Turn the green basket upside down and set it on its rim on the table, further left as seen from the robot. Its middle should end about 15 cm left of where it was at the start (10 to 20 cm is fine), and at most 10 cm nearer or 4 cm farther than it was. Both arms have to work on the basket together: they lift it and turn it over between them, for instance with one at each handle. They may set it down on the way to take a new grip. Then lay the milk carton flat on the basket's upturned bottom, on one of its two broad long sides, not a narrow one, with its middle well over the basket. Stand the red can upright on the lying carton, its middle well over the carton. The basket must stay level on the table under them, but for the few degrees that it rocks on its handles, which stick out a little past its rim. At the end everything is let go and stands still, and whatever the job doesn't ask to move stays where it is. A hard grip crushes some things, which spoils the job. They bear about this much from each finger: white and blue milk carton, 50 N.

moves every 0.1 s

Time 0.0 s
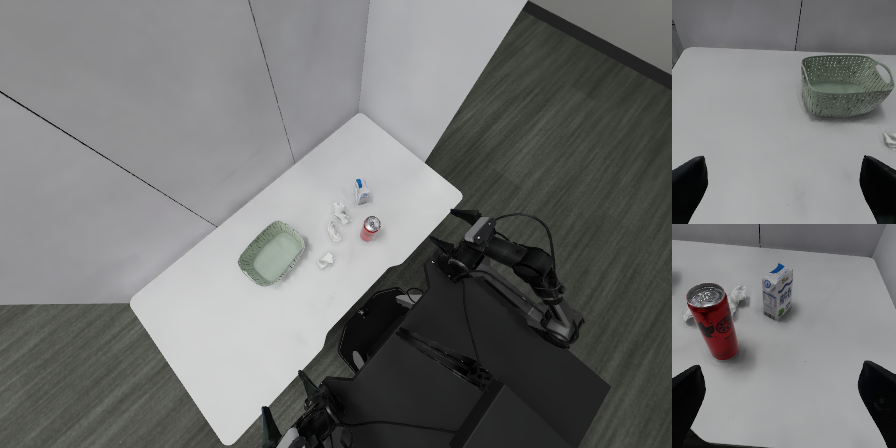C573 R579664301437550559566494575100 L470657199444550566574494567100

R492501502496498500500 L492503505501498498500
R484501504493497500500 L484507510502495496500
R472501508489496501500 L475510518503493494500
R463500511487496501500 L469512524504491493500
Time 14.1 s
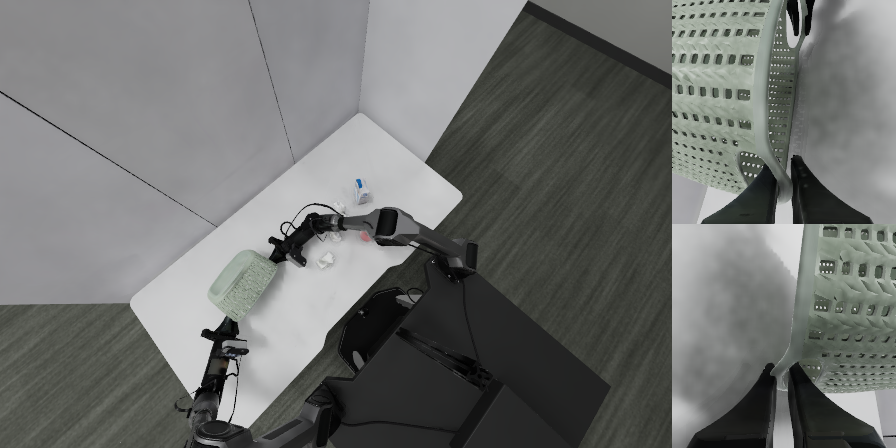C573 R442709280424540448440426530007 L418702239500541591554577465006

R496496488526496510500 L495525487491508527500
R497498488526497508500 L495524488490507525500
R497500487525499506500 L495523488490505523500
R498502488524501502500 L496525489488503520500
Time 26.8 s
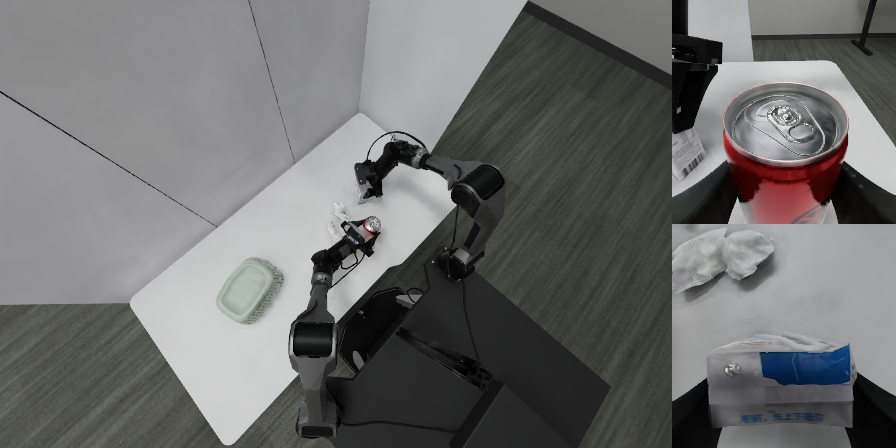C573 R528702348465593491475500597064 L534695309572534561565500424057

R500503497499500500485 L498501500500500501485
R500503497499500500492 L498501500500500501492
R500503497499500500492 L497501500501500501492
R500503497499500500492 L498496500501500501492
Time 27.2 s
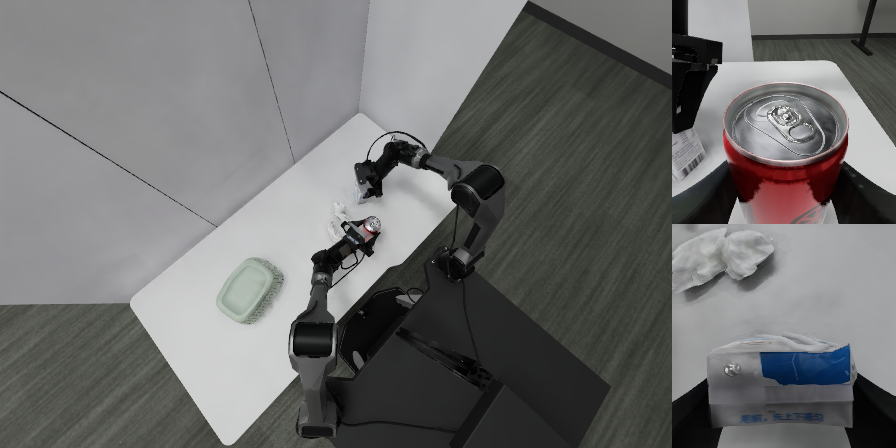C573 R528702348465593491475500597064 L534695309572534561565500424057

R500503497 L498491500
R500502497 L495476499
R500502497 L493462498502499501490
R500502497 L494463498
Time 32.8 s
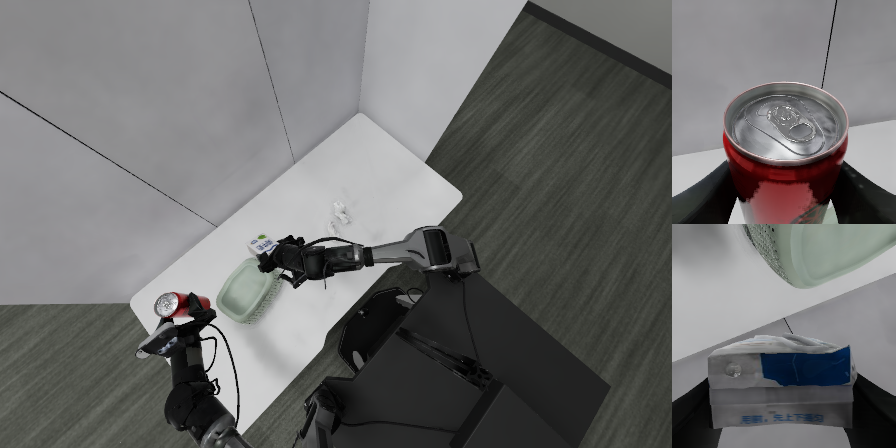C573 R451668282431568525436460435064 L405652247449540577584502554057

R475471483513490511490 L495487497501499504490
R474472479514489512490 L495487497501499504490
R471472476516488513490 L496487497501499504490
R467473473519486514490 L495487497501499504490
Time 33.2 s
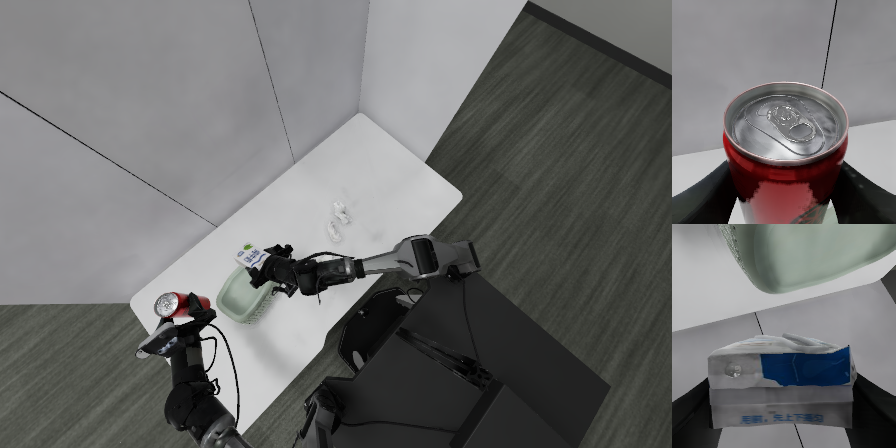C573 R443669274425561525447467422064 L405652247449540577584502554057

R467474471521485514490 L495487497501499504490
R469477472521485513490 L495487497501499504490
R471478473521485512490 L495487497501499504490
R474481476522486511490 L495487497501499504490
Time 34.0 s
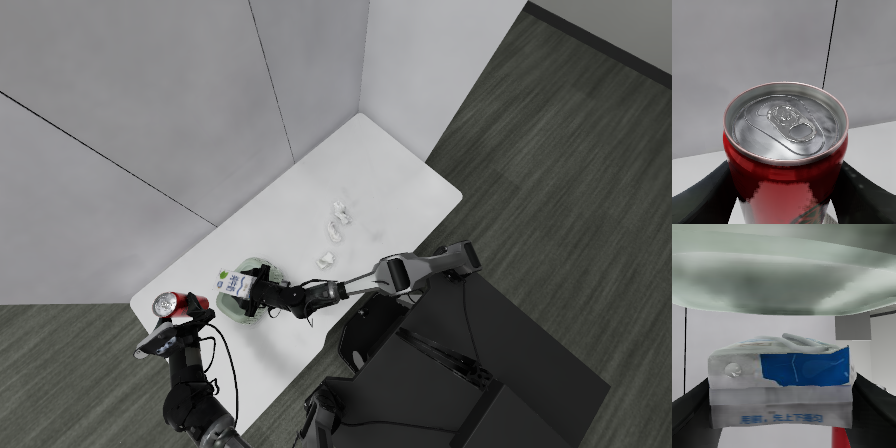C573 R429681260413544521476500403064 L404651247449539577584503554057

R493496498504498508490 L498491498
R495494499501499507490 L498491498
R496491500501499506490 L498491497
R496484499500499506490 L498492497
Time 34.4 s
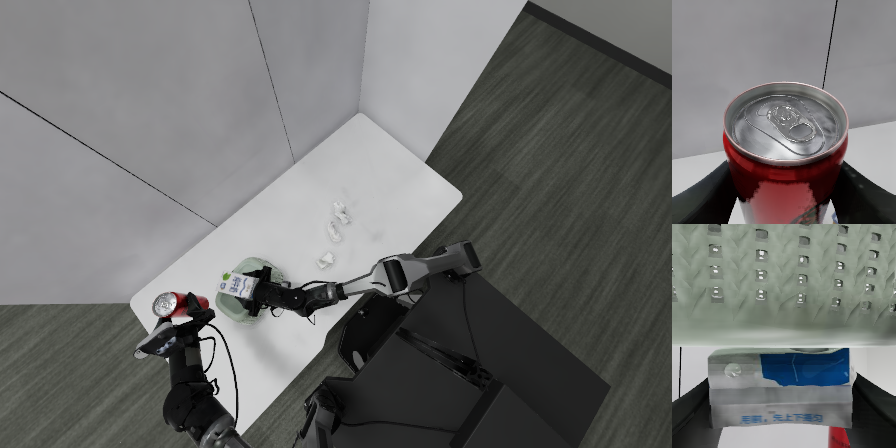C573 R428687259412542521477501403064 L404651247449539577584503554057

R497486500501499506490 L498491497
R497489500501500505490 L498491498
R497491500501500504490 L498492498
R497490500501500504490 L498492498
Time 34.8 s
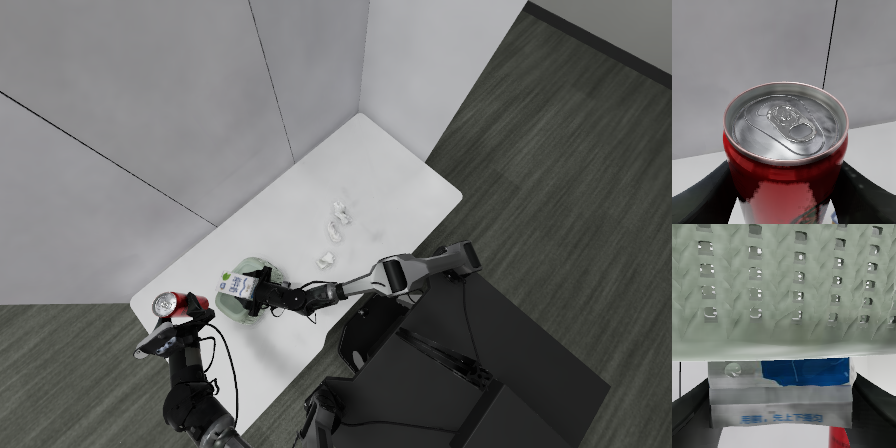C573 R428687259411540521477500403064 L404651247449539577584503554057

R498492500501499503490 L498492497
R498495500501499503490 L498492497
R498497500 L498492498
R498500501 L498492498
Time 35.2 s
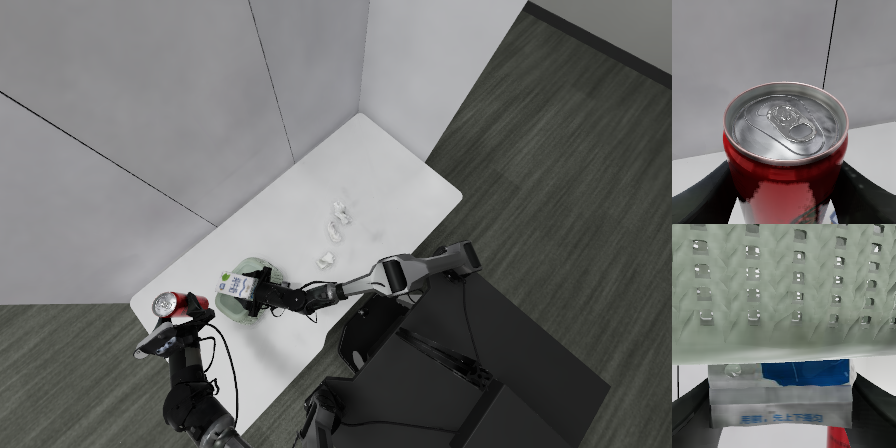C573 R428687259410539521477499403064 L404651247449539577584503554057

L498492498
L498492497
L498492497
L499492498
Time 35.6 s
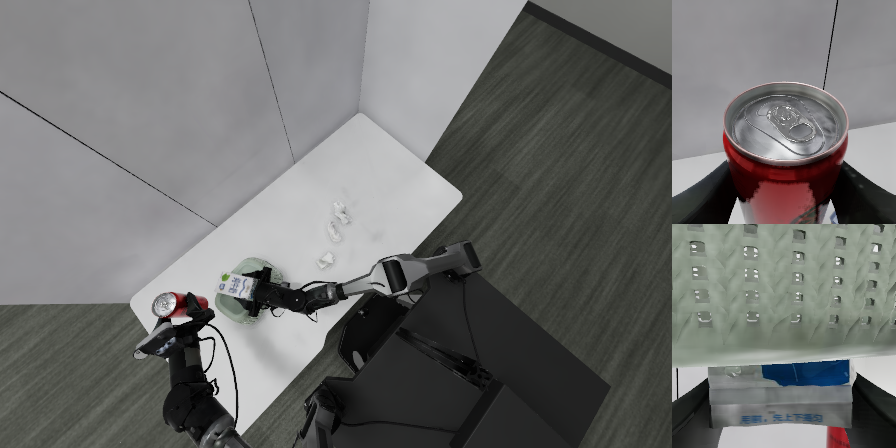C573 R427687259410538520478499403063 L404651247449539577584503554057

L499493498
L499493498
L499493498
L499493498
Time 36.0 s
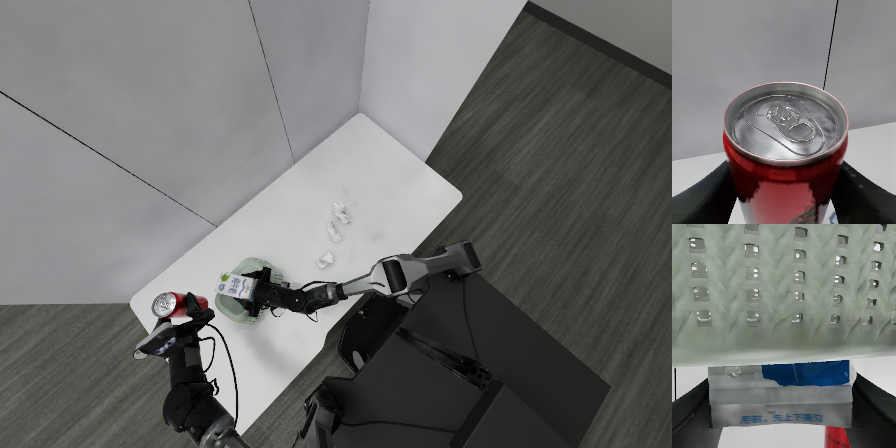C573 R427687259409538520478499402063 L404651247449539577584503554057

L499493498
L499493499
L500495499
L500496500
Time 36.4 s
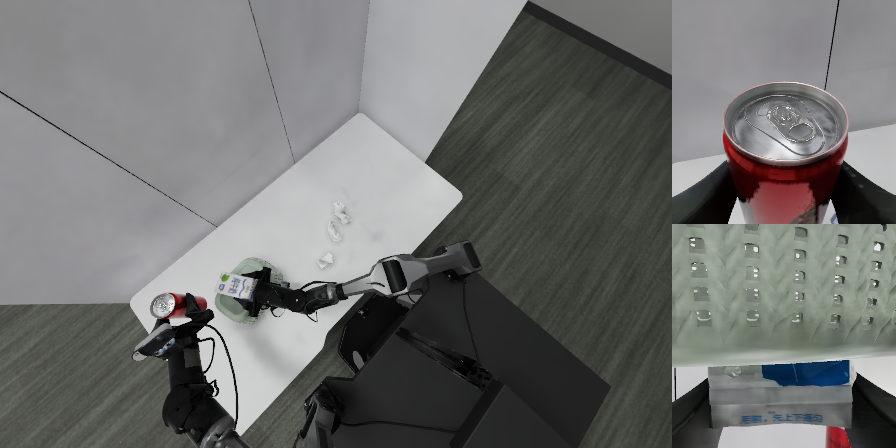C573 R427687259409538520478499402063 L404650247448538577584504555057

L499497500
L499498500
L499498500
L499498500
L499498500
L499497500
L499498500
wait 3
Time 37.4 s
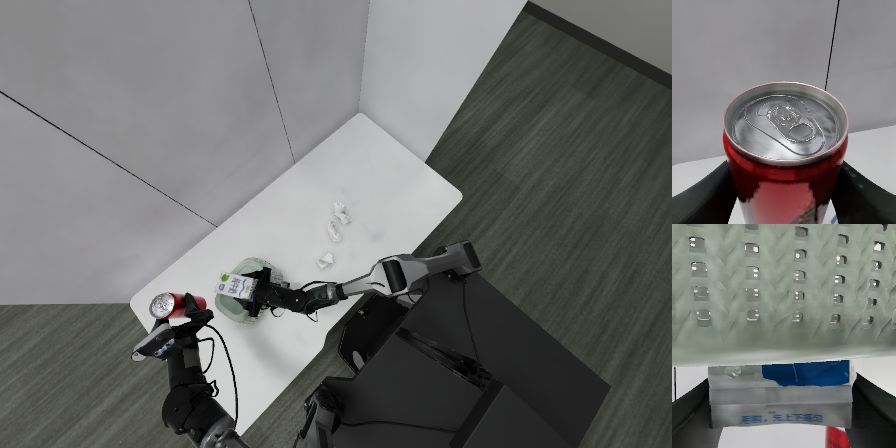C573 R427687259409537520478500402063 L404649247448538577584504555057

R500500500500500500514
R500500499500500500509
R500500500500500500505
R500497500
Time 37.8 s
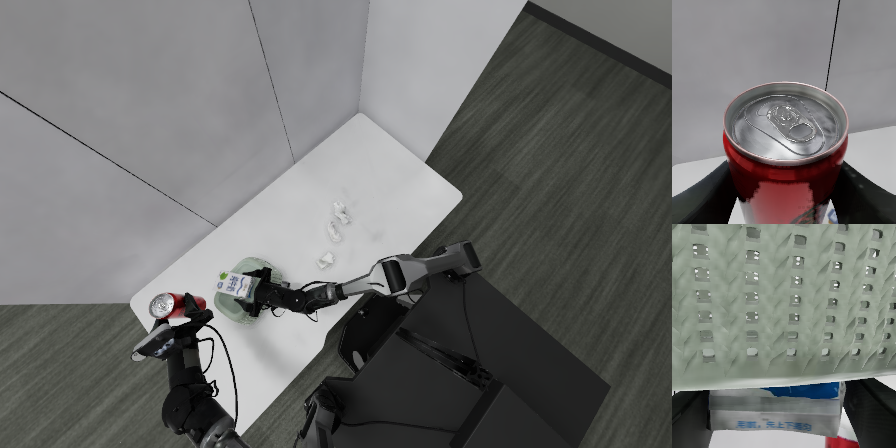C573 R427689259410538520478500402073 L404649247448537577584504555057

R500495500
R500495500
R500495500499501501527
R500495500499501501527
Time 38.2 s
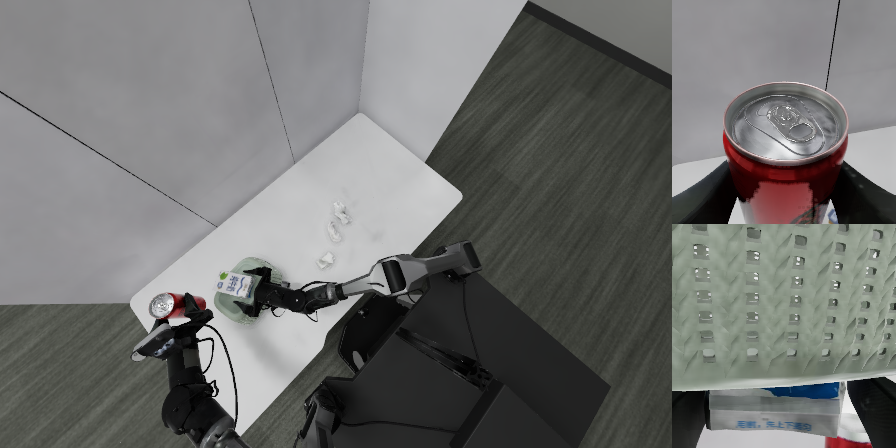C573 R427689259410538520478500402092 L404649247448537577584504555057

R500495500499500501514
R500495501
R500495500
R500496500
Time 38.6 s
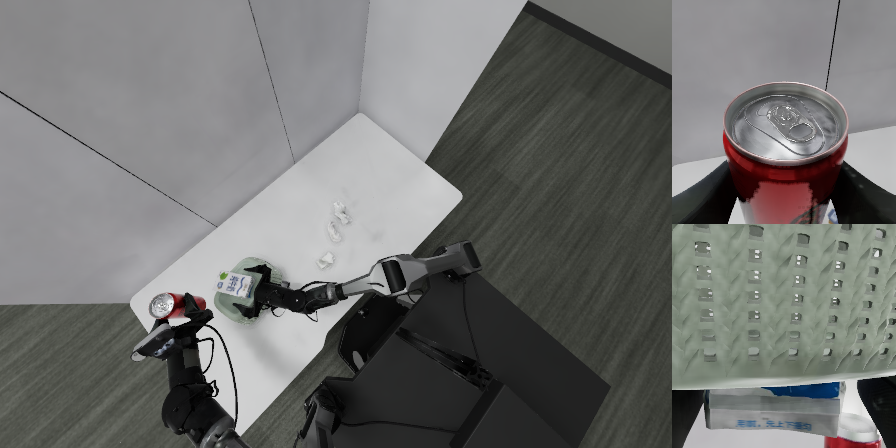C573 R427689259410538520479501402099 L404649247448537577584504555057

R500496500
R504494499
R507493498
R516487497
R522480495
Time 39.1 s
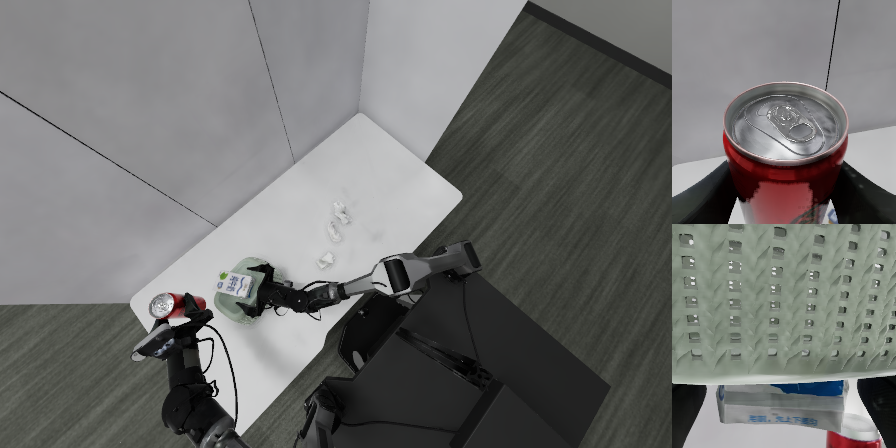C573 R430689259410539521478502402099 L404649247448537577584504555057

R530476491498499499500 L505501504500502500490
R536473489498497498500 L510502507500504500490
R533476491499497498500 L511502508500505500490
R535480493498496497500 L519504514500508499490
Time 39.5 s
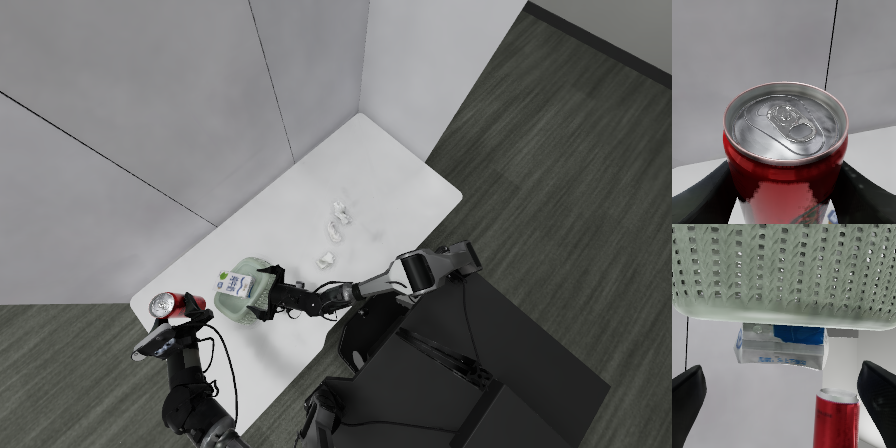C573 R441682257411542518481503402099 L404649248448537577584505554057

R538484494497494496500 L527507520500511499490
R538486494497494496500 L530508522501512498490
R539488496496494496500 L532509523501513498490
R538491497496495496500 L530508522501512498490
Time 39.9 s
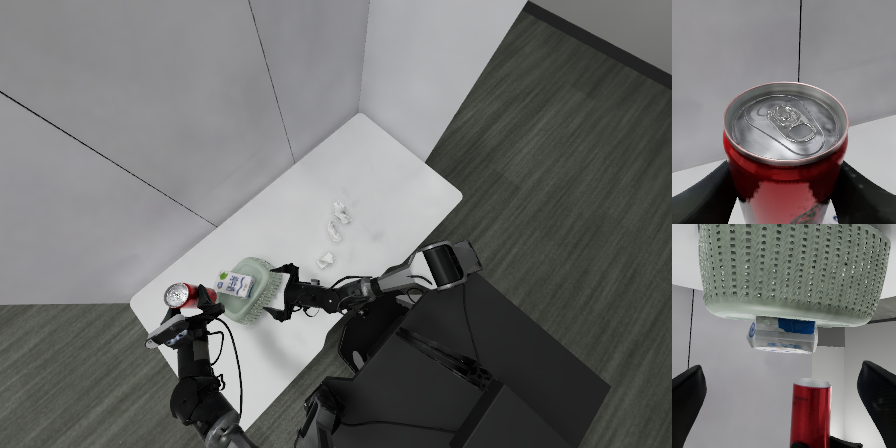C573 R454679256413547512488503401099 L411650253456537582589505545057

R536494498497495496500 L528508520501511499490
R527495499497496497500 L523507515500509499490
R515495499497498499500 L521508514500509498490
R506495499 L520509513500509498490
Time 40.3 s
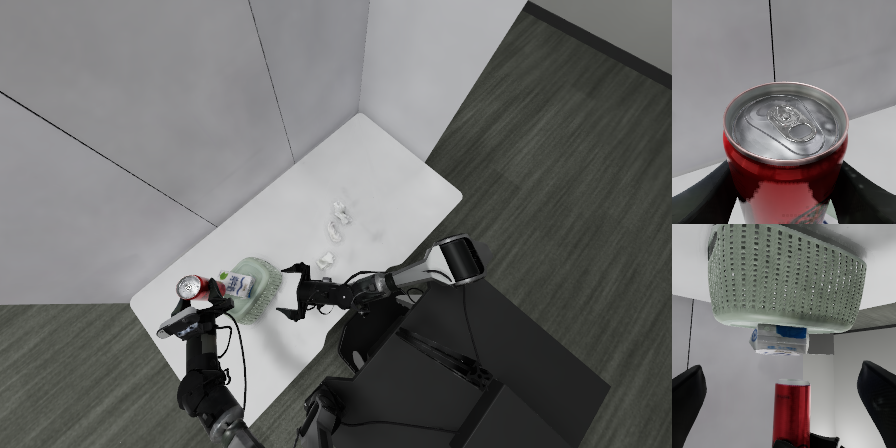C573 R461678256414551507493502400099 L416650258463536585592505538057

R503495499 L521510513500509498490
R502495499 L519511512500508498490
R502495499 L515511509500506497490
R502495500 L513512508500505497490
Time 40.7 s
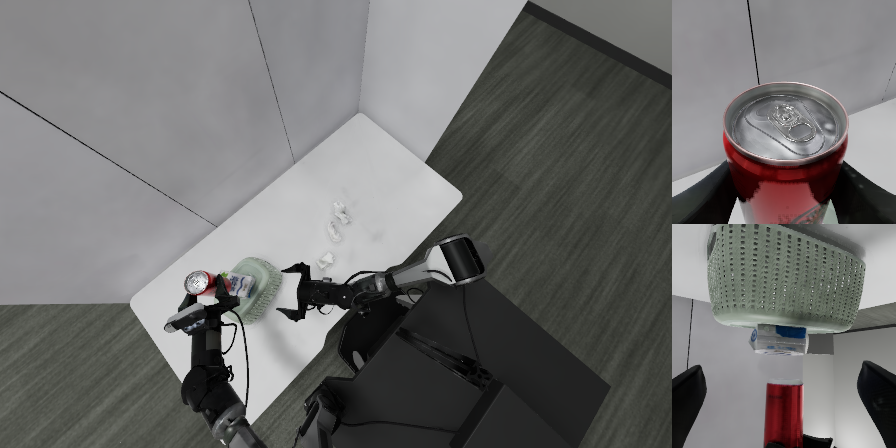C573 R461678256414551507493502400099 L420651260467535587594505534057

R502495500 L512513507500505497490
R502495500 L512515508500505497490
R502495499 L513516508500505497490
R502495499 L512514507500505497490
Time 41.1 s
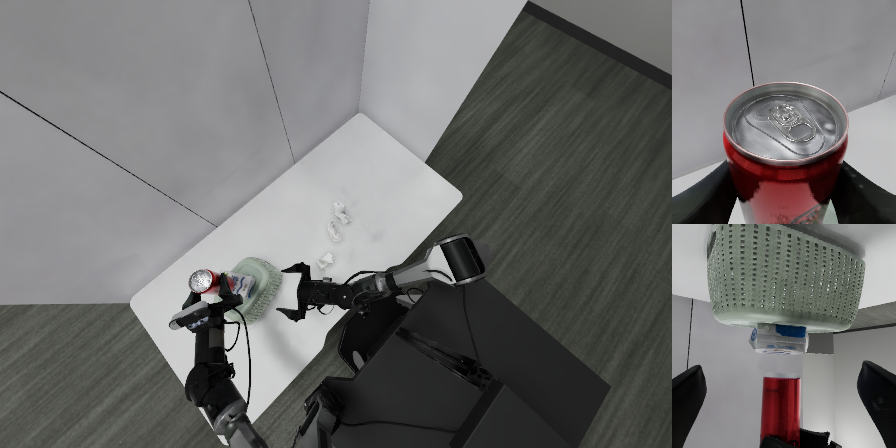C573 R462678256414550507493502400099 L421653261468535588595505532057

R502496499 L511511506500504498490
R502497500 L510509505500504498490
R502497500 L509508504500504497490
R502497500 L509508504500503497490
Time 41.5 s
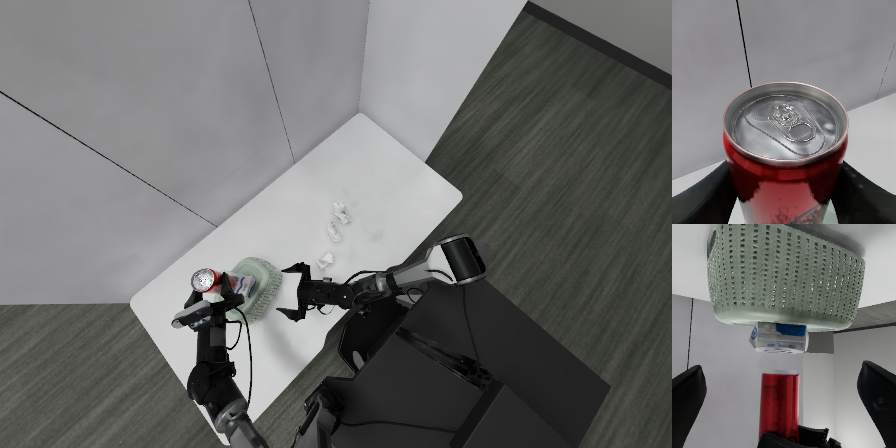C573 R462678256414550507492501400099 L422654262469535588595505531057

R501497500 L509508504500503497490
R501497500 L508508503500503497490
R501498500 L508508503500503497490
R501498500 L508508503499503497490
R502497499 L508508503499503497490
R502497499 L508508503500503498490
R501497500 L508508503500503498490
R501498500 L508508503499503498490
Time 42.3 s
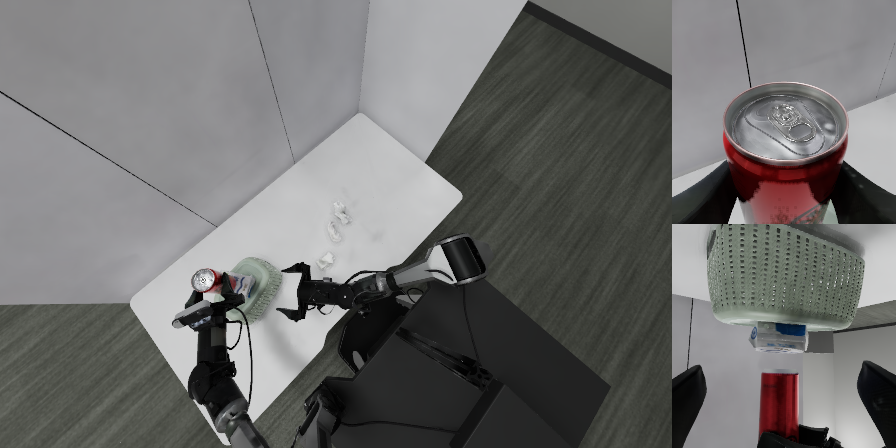C573 R462678256414550507492501400099 L422654262469535588595505532057

R501498500 L508507503499503497490
R501498500 L508507503500503497490
R501497500 L508509503500503498490
R501498500 L507511503500503498490
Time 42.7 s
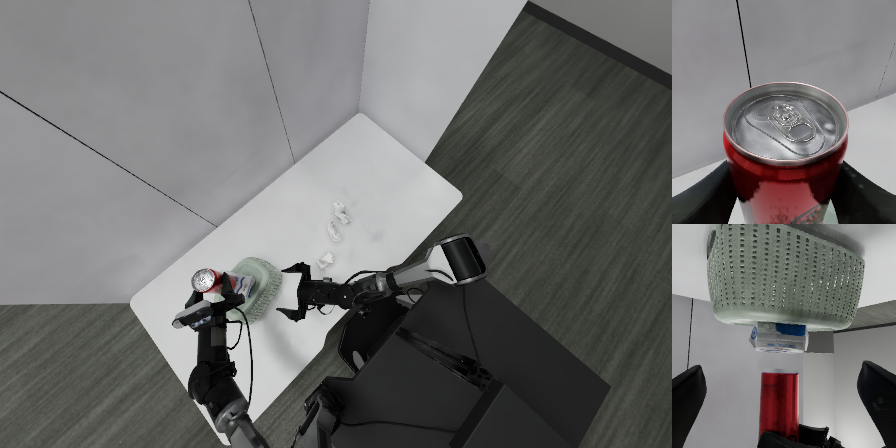C573 R462678256414550507492501400099 L422654262469535588595505532057

R501498499 L506514502500502499490
R501498499 L505517502
R501498500 L504518501
R501497500 L504517501500501499490
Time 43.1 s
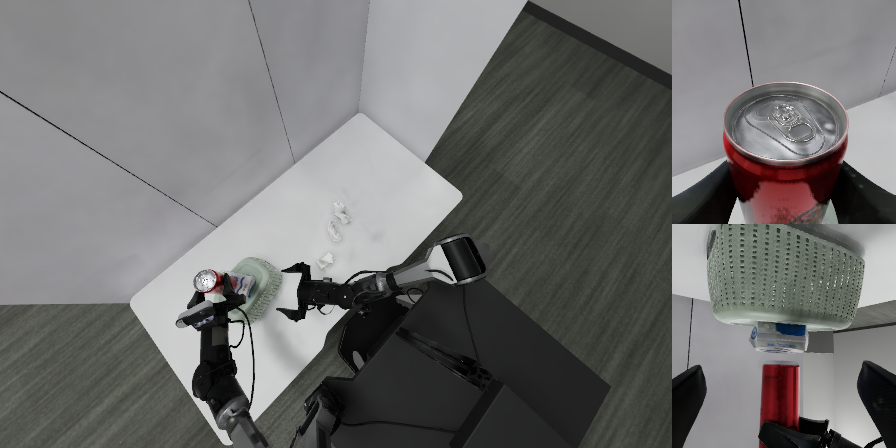C573 R462678256414550507492501400099 L421657261468535588594506532057

R501497500 L505515501
R501498500 L504514500
R501498500 L504514500501501499490
R501498499 L504514500
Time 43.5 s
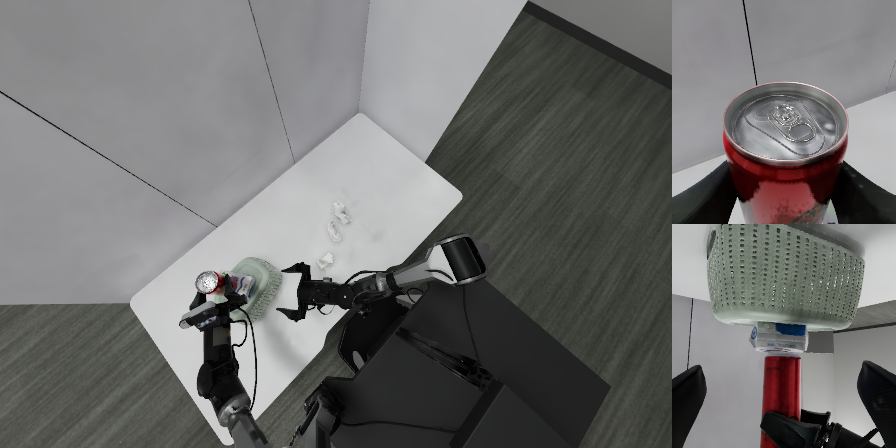C573 R462678256414550507492501400099 L421660261466535587594507534057

R502498499 L505511501
R501497500 L506510502500502498490
R501498500 L507510502499502497490
R501498500 L507510502499502497490
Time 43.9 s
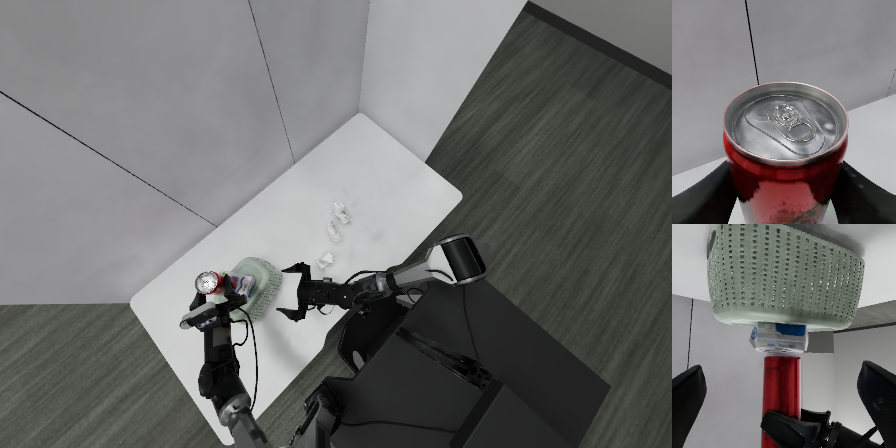C573 R462678256414550507492501400099 L420660261465533588594507534057

R501497499 L506510501499502497490
R501497500 L506510501499502498490
R501498500 L506510501499502498490
R501498500 L506510501499502498490
R501497499 L506510501499502497490
R501497499 L506510501499502497490
R501498500 L506510501499502497490
R501497500 L506511501499503498490
R501497500 L506511501499503498490
R501498500 L507510502499503498490
R501498500 L507510502499503497490
R501497500 L507510502499503497506
R501497499 L506510501499502497500
R501498499 L506510501499503498508
R501497500 L506510501499503498500
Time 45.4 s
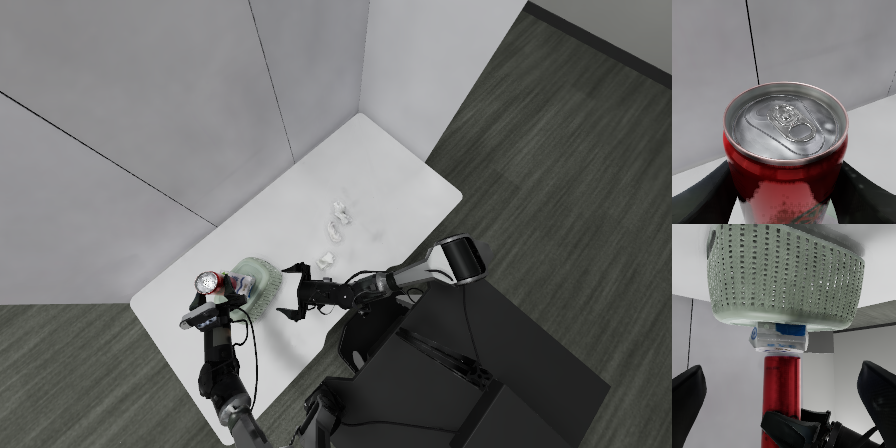C573 R462678256414550507492501400099 L420660261465533588594507535057

R501497500 L507510501499503498500
R501497500 L507510502499503498500
R501497499 L507510502499503497514
R501498499 L507510502499503497500
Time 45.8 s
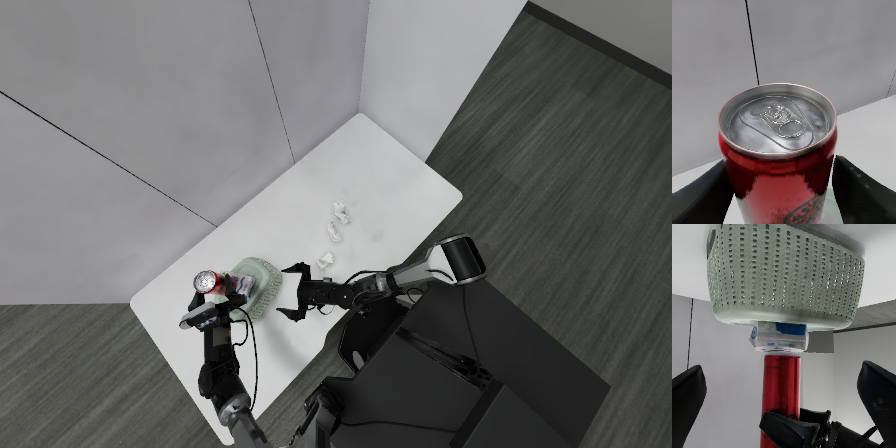C573 R462677256414550507492501400099 L420659261465533588594508535066

R501498500 L506510501499502497495
R501498500 L507512501499502497488
R501498500 L507512501498502497500
R501498500 L507513501498503497500
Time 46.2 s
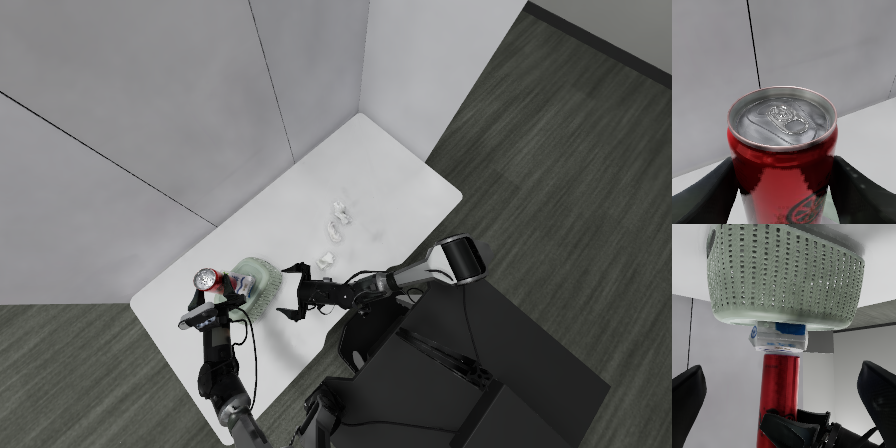C573 R462677256414550507492501400099 L420659261465532588593507535058

R501498500 L507513501498503497540
R501498500 L508513501498503497540
R501498499 L508514501498503497527
R501498499 L508514501498503497508
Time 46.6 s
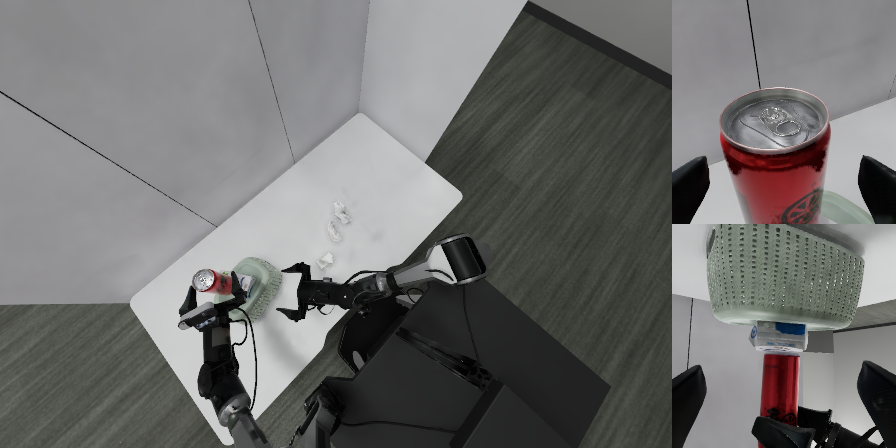C573 R462677256414550507492501400099 L420659261465532588593507535098

R501498500 L508514501498503497500
L507514500498503497500
L507514500498503497500
R501498500 L507514500498502498500
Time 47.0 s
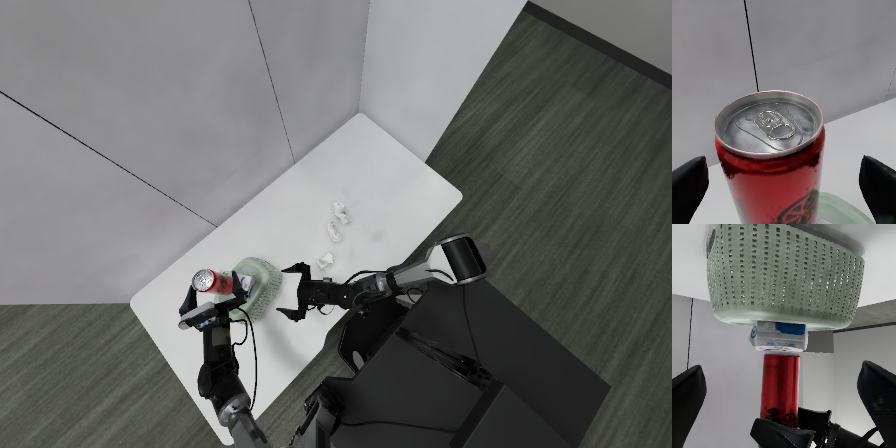C573 R462677256414550507492501400099 L420658261465531588594507534099

R501498500 L506513496497502497500
L505512491497502497500
L507509483497502497500
L510505477498502497500
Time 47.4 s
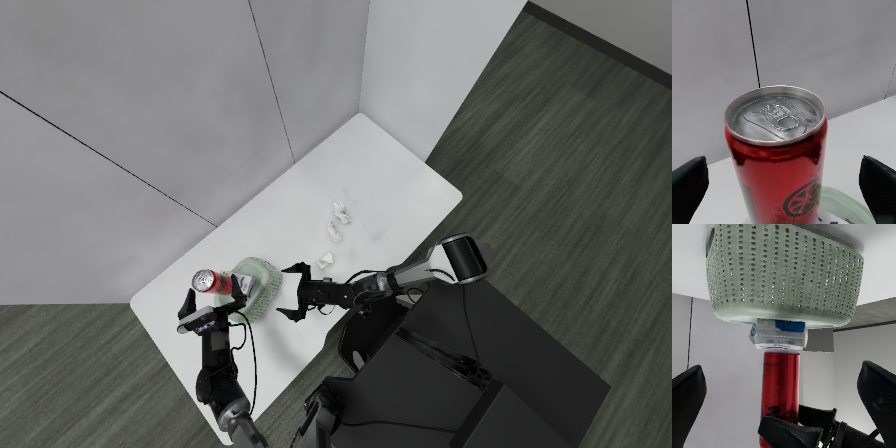C573 R462677256414550507492500400099 L420658258465532588594508534099

L516503471498502497500
L518502469498502497500
L518503472497502497500
L516504476498501497500
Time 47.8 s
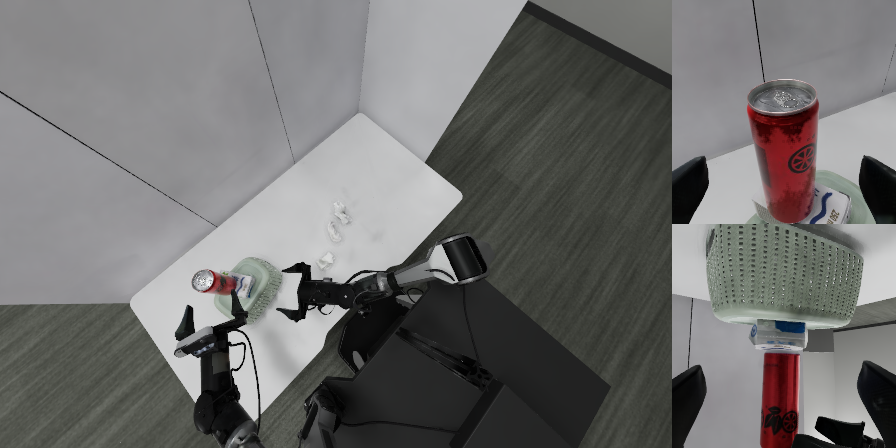C573 R462677256414550507492500400099 L423654249465531588594508534099

L513505481498500498500
L511505485498499498500
L510506488498499498500
L509508490
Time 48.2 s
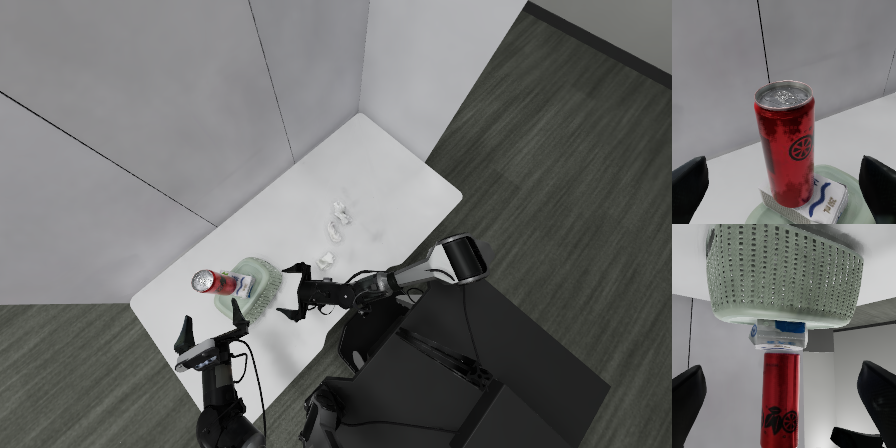C573 R462677256414550507492500400099 L425651243462530587593511536099

L508509491499500498500
L507509492
L508509492499500498500
L507508492
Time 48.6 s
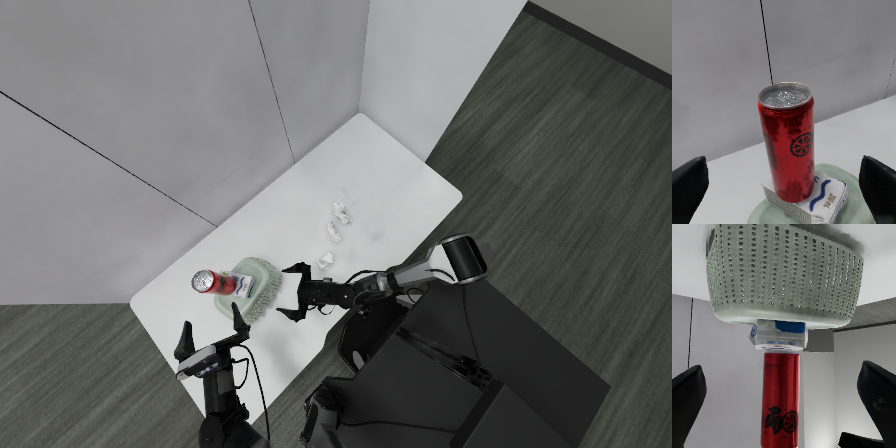C573 R462677256414550507492500400099 L426649241461529587592511538099

L507510495498500497500
L506512497498501497500
L505514499498501496500
L504514499498501496500
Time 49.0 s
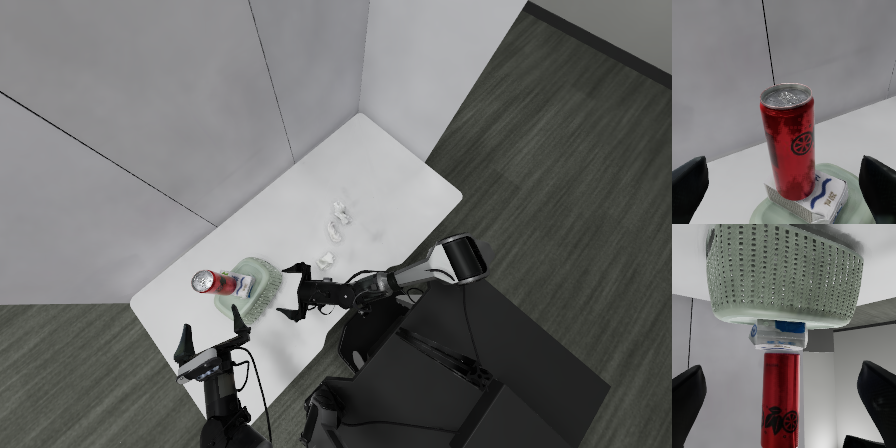C573 R462677256414550507492500400099 L427649240460528587591512539099

L504514499498501496500
L504514499498501496500
L505514500498501496500
L505513500498501497500
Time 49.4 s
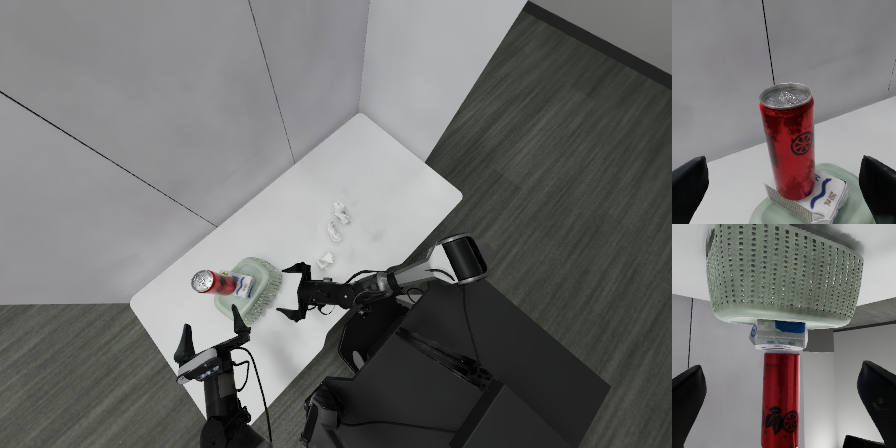C573 R462677256414550507492500400099 L427649240460528587591512539099

L504513499498501497500
L504513499498501497500
L504513499498501496500
L504513500498501496500
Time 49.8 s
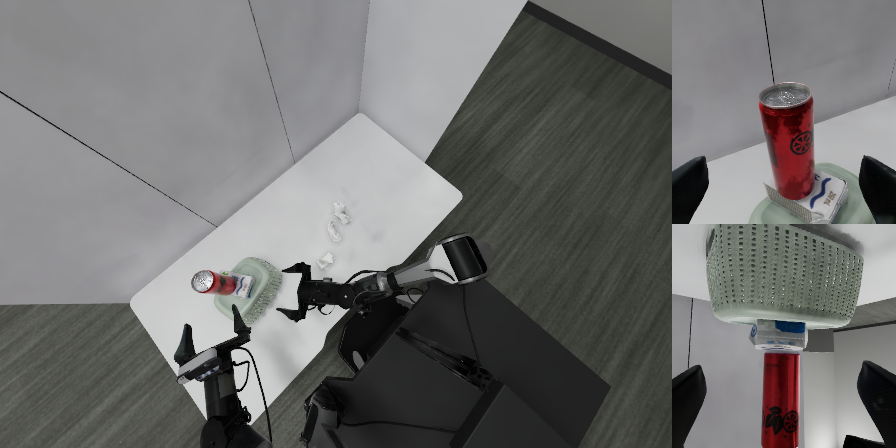C573 R462677256414550507492500400099 L427649240460528587591512539099

L504513500498501497500
L504513499498501497500
L504513499498501497500
L504513499498501496500
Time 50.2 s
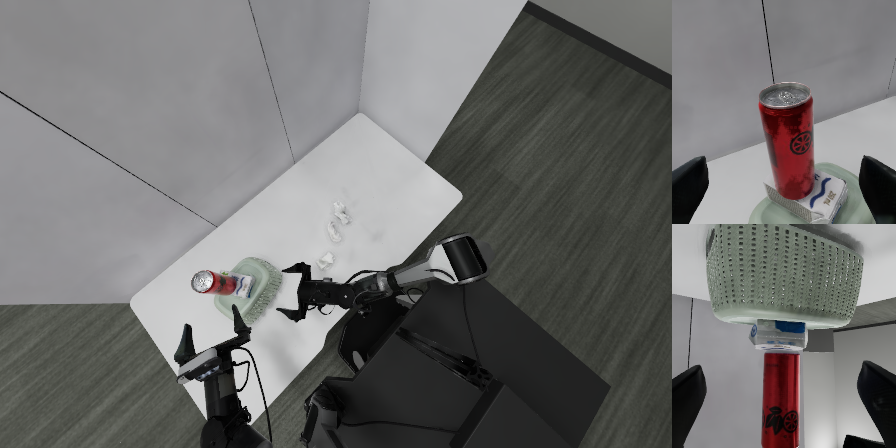C573 R462677256414550507492500400099 L427649240460528587591512539099

L504513500498501496500
L504513500498501497500
L504513499498501497500
L504513499498501497500
L504513499498501497500
L504512499498501496500
L504512500498501496500
L504512500498501497500
done
